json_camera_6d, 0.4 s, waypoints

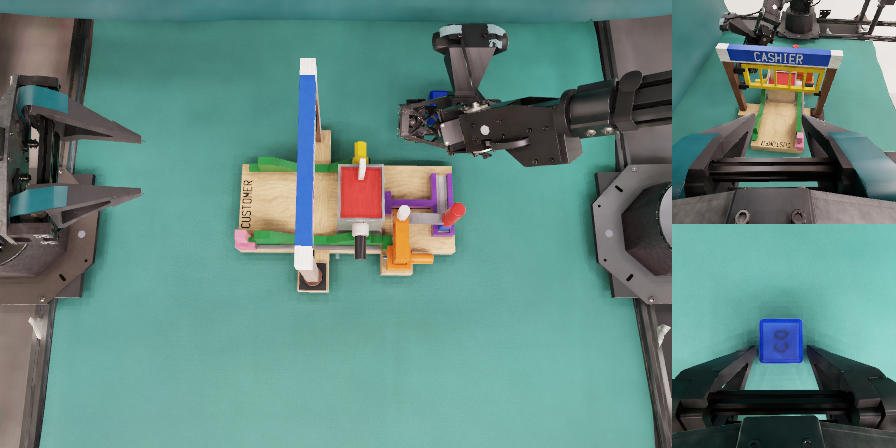R 164 -164 709, 1 -28 96, 100 1 -1, 51. L -205 -59 449, 93 0 36, 8 97 -22, 49. Camera 673, 0 -22 -98
{"right": {"position": [0.164, -0.164, 0.709], "rotation": [0.006, -0.960, -0.279, 1.000, 0.009, -0.012], "gripper": 0.051}, "left": {"position": [-0.205, -0.059, 0.449], "rotation": [0.352, -0.231, -0.907, 0.082, 0.973, -0.216], "gripper": 0.049}}

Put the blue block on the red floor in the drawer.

{"right": {"position": [0.163, -0.163, 0.709], "rotation": [0.006, -0.960, -0.279, 1.000, 0.009, -0.012], "gripper": 0.000}, "left": {"position": [-0.205, -0.059, 0.449], "rotation": [0.351, -0.230, -0.908, 0.083, 0.973, -0.215], "gripper": 0.049}}
